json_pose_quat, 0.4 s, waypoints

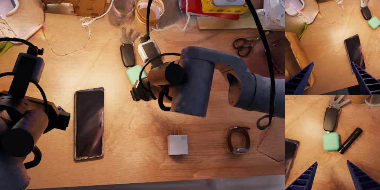R 362 9 65, 25 13 -96, 38 -92 -2, 71. L 295 278 191, 41 -10 -90, -26 -97 -1, 91. Camera 173 187 871, 19 -19 -96, -4 -98 19
{"right": {"position": [0.362, 0.009, 0.065], "rotation": [0.038, -0.971, -0.191, -0.139], "gripper": 0.071}, "left": {"position": [0.295, 0.278, 0.191], "rotation": [0.025, 0.968, -0.127, 0.217], "gripper": 0.091}}

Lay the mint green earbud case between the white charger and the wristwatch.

{"right": {"position": [0.405, 0.030, 0.050], "rotation": [0.041, -0.960, -0.223, -0.167]}, "left": {"position": [0.295, 0.277, 0.191], "rotation": [0.025, 0.968, -0.126, 0.217]}}
